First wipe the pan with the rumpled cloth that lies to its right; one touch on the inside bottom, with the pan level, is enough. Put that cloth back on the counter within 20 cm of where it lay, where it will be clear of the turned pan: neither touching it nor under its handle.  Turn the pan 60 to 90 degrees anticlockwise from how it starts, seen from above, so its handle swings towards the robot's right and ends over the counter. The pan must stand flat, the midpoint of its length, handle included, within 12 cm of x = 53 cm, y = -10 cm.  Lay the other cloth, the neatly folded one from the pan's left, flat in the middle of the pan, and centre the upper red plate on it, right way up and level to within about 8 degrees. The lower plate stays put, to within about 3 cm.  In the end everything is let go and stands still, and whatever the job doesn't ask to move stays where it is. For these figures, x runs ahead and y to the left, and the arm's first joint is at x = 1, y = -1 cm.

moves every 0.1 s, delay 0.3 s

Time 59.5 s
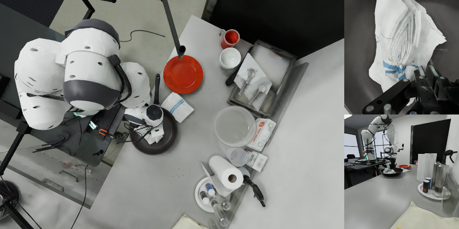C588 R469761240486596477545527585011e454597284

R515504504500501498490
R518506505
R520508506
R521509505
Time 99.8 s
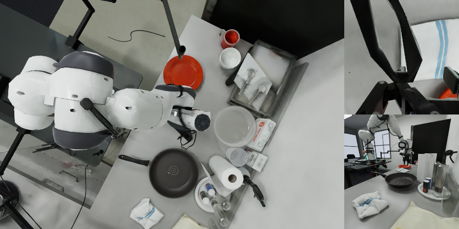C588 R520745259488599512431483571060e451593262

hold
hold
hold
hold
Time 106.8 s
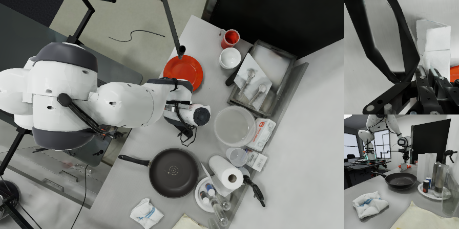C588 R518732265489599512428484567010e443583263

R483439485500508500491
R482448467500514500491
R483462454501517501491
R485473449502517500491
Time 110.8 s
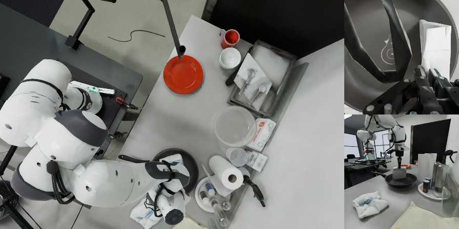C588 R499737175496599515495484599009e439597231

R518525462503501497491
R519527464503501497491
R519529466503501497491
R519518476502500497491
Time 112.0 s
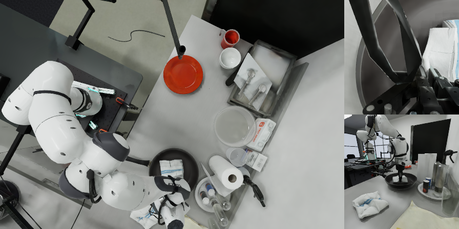C588 R501761152497599515496485599009e442627218

R513500491502500497491
R513498491502500497491
R513497492502500497491
R513497492502500498491
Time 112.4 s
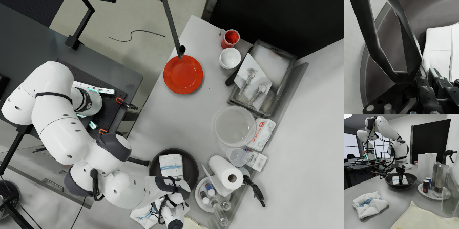C588 R501766150497599516496484599009e442633216

R512495493502500498491
R511495495
R510494496
R510494497501500498525
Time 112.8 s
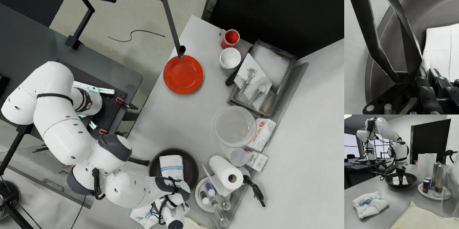C588 R501767149497599516496484599009e442636216

R509494497501500498525
R509494498501500498524
R508494499502500498514
R507494500502500498505
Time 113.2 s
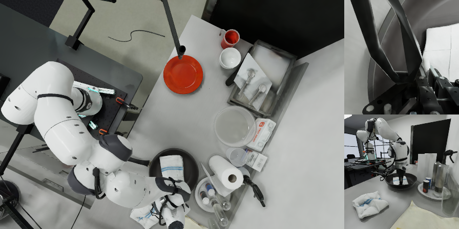C588 R502767148498599516496484599015e441637215

R505495500
R503497500
hold
hold
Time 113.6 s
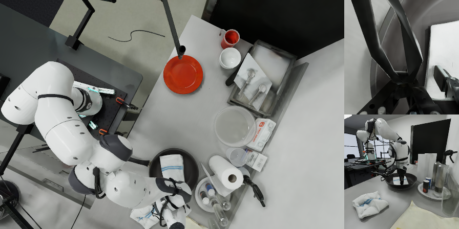C588 R504767148498599517496483598034e441638215

hold
hold
hold
hold
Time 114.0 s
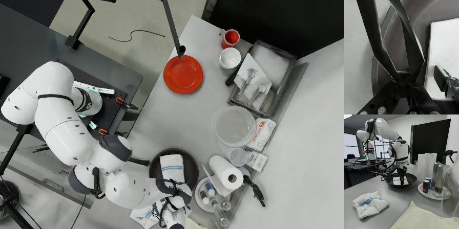C588 R504766148500598518496482598034e441637215

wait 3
R499475500502499500500
R499451501504498501500
R500430507506498501500
R500418514508497501500
R500434530508497502500
R498456544508498502500
R497477553507498502500
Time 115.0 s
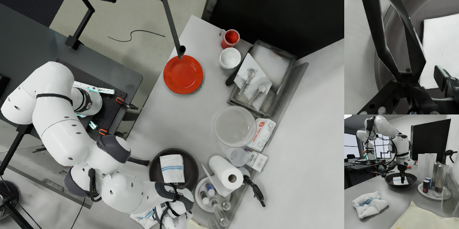C588 R506755147499598521494479598034e441633215

R494490545505499503500
R494495546504499503495
R496496546503500503495
R499496550503500502500
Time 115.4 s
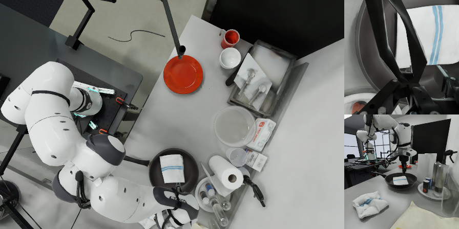C588 R509742156499596529491471595034e440622217

R498495540
R499495541501501502500
R499495543501501502500
R500495547501502502500
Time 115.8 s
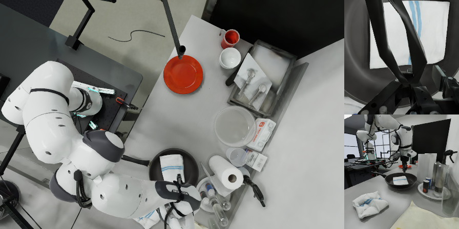C588 R510742169496594534489466593029e441617220

R498495538
R498495539501502502500
R498495542501502502500
R500496546502502502500
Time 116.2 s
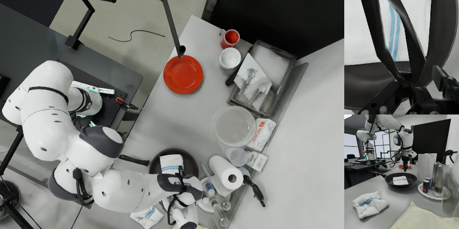C588 R513742183495592538487462591029e443613223

R498496537
R499496538500502502494
R499496540500502502494
R500496545501502502500
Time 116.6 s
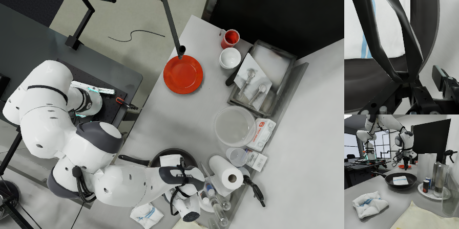C588 R514742193494591542486458590029e443610226

R498496536
R498497537500502502500
R499497539500502502500
R500497544501502502500
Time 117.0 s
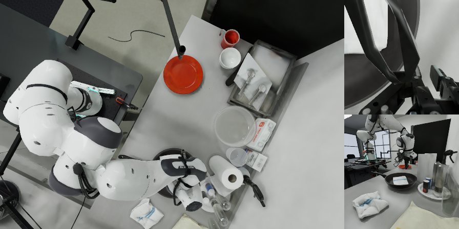C588 R517743207493589546485454587023e445608229

R499497535
R499497536500502502500
R499497538500501502500
R500497543500501502500
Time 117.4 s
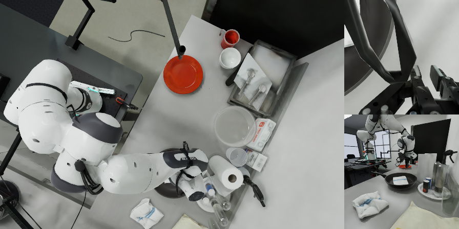C588 R519743219492587549484450585023e446607231

R498497534499502502500
R498497536499502503494
R499497538500502503494
R500498542501502502500
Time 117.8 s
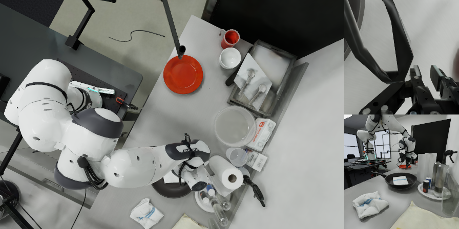C588 R522743231491585552483447583023e448606234

R499498533
R499499534499502502500
R499500536500502502500
R500500542500501503500
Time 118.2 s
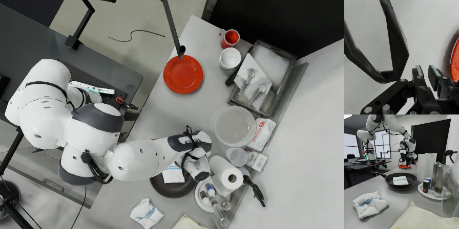C588 R523743242490583555483444581016e449606236

R499501533
R500502534499501502500
R502503537500502502500
R502504541501502502500
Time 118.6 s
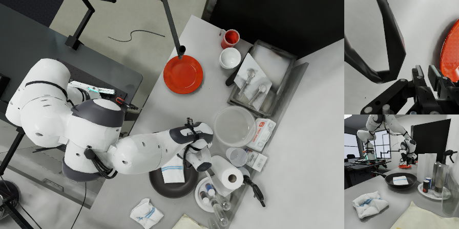C588 R525743253489581558482441579016e450606239

R501505532500502502500
R501509533500502502494
R501513536500502503494
R501515541501501503495
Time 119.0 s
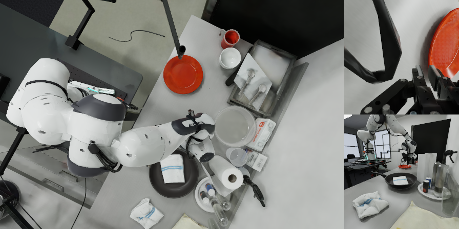C588 R527742267487578561481438576016e452607242

R501514532
R501519527499502502500
R502522521498503501500
R502523518498503501500
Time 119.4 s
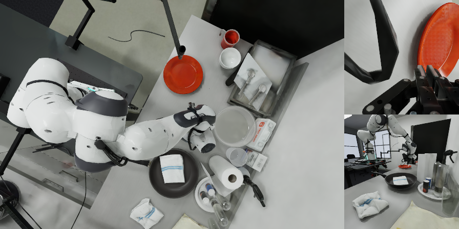C588 R528744277486576563480435574010e454608244

R502519512497503501500
R502518509497503501500
R502517507497503501500
R501516506497503501500
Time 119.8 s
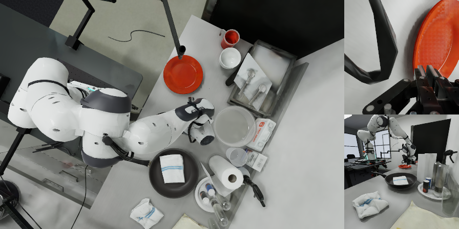C588 R527749284485575564480434573010e456611245

R501516506497502501500
R501515505497502501500
R502514505497502501500
R502513504497502501500
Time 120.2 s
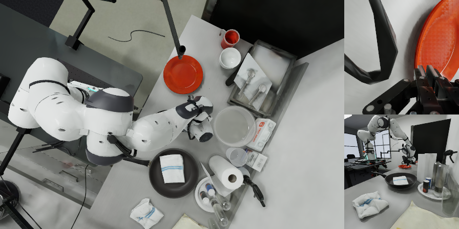C588 R527752287486575564481434573010e457614246

R502513504497502501500
R502511502497502501500
R502509501497502501500
R502507500497502501500
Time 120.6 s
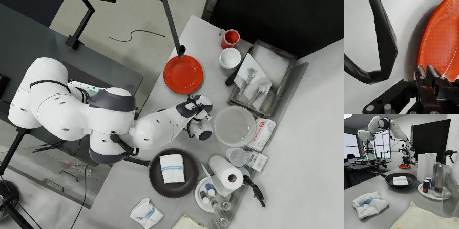C588 R527755289486575564481434573010e458616247

R502506499497502501500
R501505499497502501500
R501505500498502501500
R500504499
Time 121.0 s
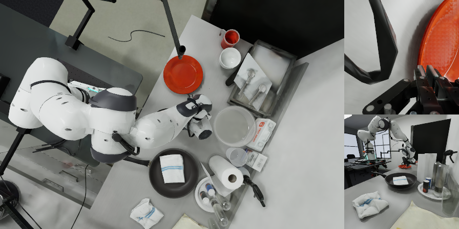C588 R527756289486575564481434573010e459617247

R499503499
R499501498
R499500498
R499500498
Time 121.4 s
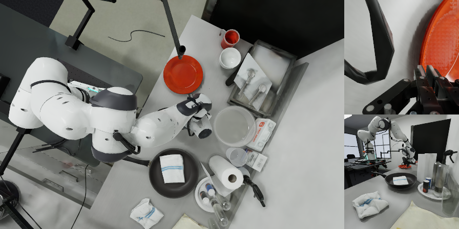C588 R528757290486576563483435574010e459617247

hold
hold
hold
hold
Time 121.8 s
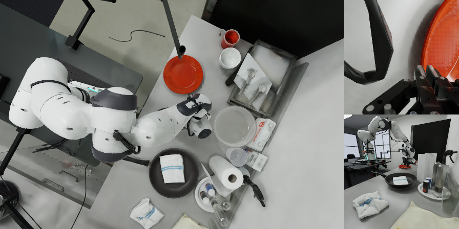C588 R527758289486577563483436575010e459617247

R498502503
R497504506
R497504506
R496506506
R496507507
R495507507
R496507508
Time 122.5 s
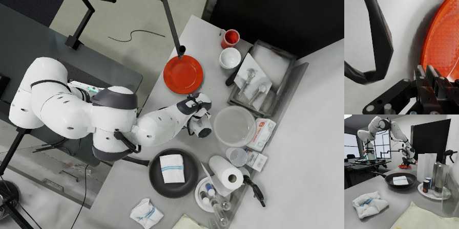C588 R527758291486577563483436575010e460618248

R496507508
R497504506
R497502505
R498501503
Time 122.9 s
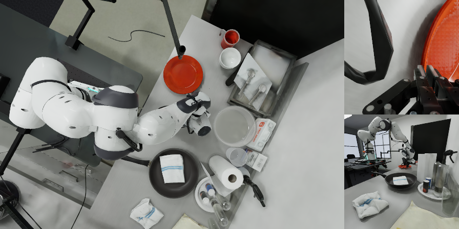C588 R526760292486577562482436575010e460619249

R498500503
R498500503
R498500503
R498500503
R498499503
R498499502
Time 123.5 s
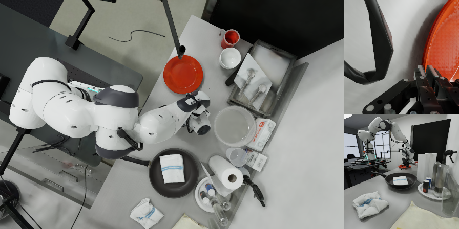C588 R526761293486577562483436575010e460619249

R499498501
hold
R500498499
R500498499
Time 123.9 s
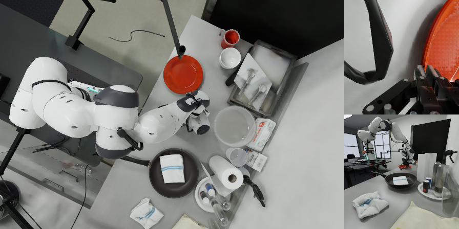C588 R526762294486577562483436575010e460619249

R499498499
R499499499
hold
hold
hold
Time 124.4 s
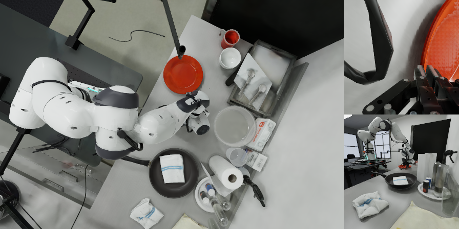C588 R526761294486577563483436575010e460619249

hold
R499500501
R499501503
R499502504
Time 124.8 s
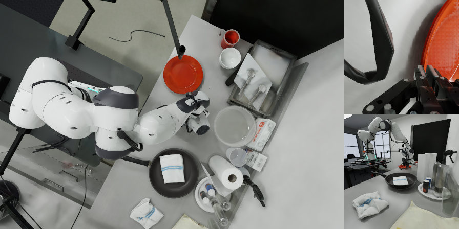C588 R526761294486576563483436575010e460619248

R499504504
R499505505
R500506505
R500507505
R500507506
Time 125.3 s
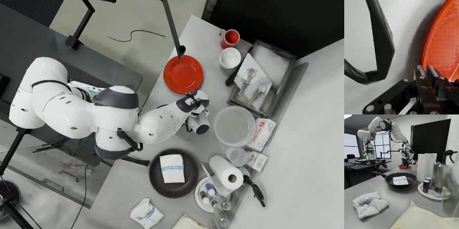C588 R525761295486576563483435574010e460619249

R500507505
R500507505
R500507504
R500507504
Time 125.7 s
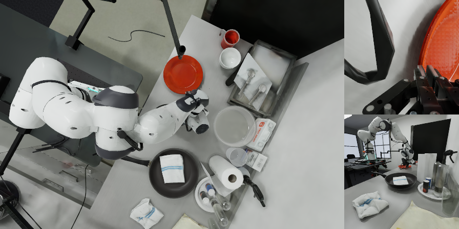C588 R525762295486576563483435574010e460619249

R500507504
R500507504
R500507503
R500506502
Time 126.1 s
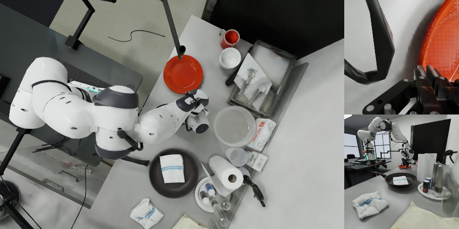C588 R525762295486576563483436574010e460619249

R500506501
R500506501
R500506501
R500506501
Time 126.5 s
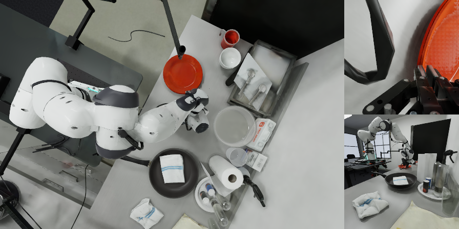C588 R525762296486577563483436575010e460619249

R500506501
R500506501
R500506501
R500506501
R500506501
R500504499
R501503497
R501501495
R502499493
R502498491
R503496489
R503496489
R503496489
R503496489
R503496489
R502496490
R501495495
R501494499
R500495501
R499496501
R499497501
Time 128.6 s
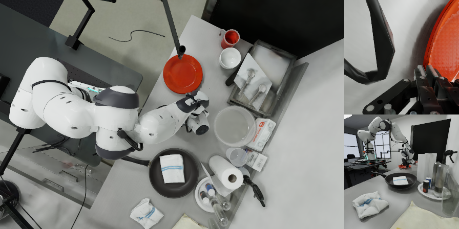C588 R526762293487577563483436575010e460620249

R499498501
hold
hold
hold
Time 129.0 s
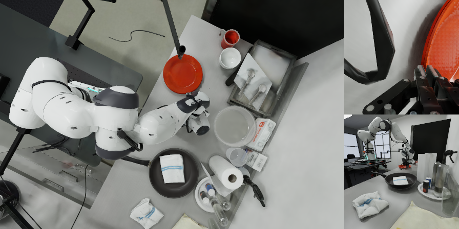C588 R526761293486576563483435575010e460619249

hold
hold
hold
hold
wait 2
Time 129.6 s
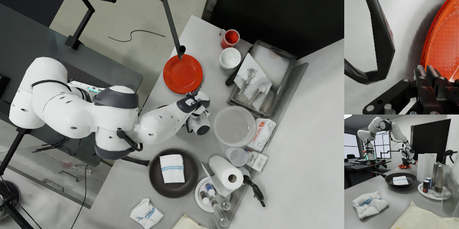C588 R526761293486576563482436574010e460619248

R498493501505500502490
R498486503511500503490
R498487509510501503493
R501492513507501501500
R502499519504501499500
R500504526503501499500
R499508526
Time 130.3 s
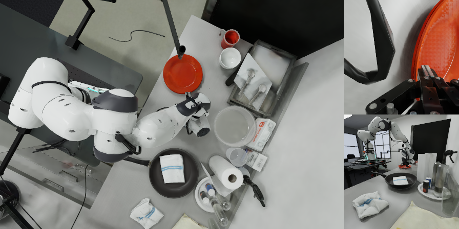C588 R524758295483572568484430570000e459619247

R499513524
R502516518
R504518513500503499500
R506518509500504499500
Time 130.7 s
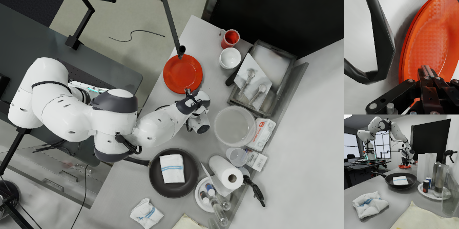C588 R522757302482570569483428568000e460619247

R507519507501504499500
R508519506501504499500
R509520506501504498500
R512517503501504498500
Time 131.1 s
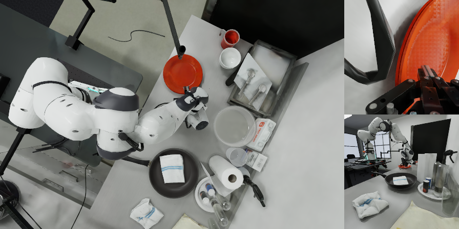C588 R521760304481570569483428568000e460621248

R514514501501503498500
R515511499501503498500
R515509497501503498500
R513509495501503498500
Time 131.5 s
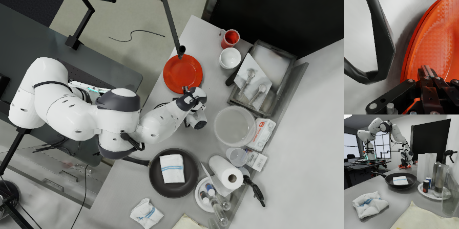C588 R520763305481570569484428568000e461623248

R512509494
R511509493
R510508493
R510508495
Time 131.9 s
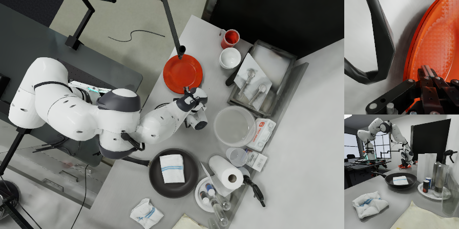C588 R521763304482570569484429568000e461623247

R509508497
R508508498
R508508499
R508502500
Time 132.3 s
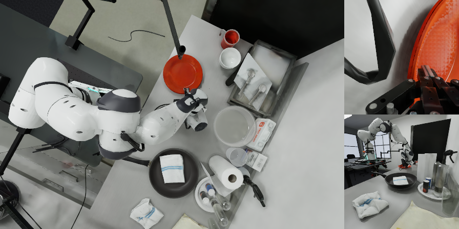C588 R522763302483571569484429569000e461624247

R507495501
R505489501
R503484502
R502480500
